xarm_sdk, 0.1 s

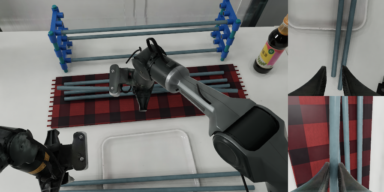R 442 4 86, 32 9 -94, 95 -2 32, 12. L 182 179 116, 6 -20 -98, -99 -12 -3, 23. Camera 11 12 717, 54 -3 -84, -3 -100 1
right.set_servo_cartesian([441.8, 4.3, 85.7, 161.4, -5.4, 90.5])
right.set_gripper_position(103)
left.set_servo_cartesian([181.6, 179.4, 116.2, -178.1, -12.0, -83.3])
left.set_gripper_position(196)

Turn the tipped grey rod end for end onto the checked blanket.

right.set_servo_cartesian([446.2, 5.8, 41.8, 165.1, -2.5, 95.5])
right.set_gripper_position(0)
left.set_servo_cartesian([180.7, 182.8, 90.3, -181.0, -8.1, -88.2])
left.set_gripper_position(183)
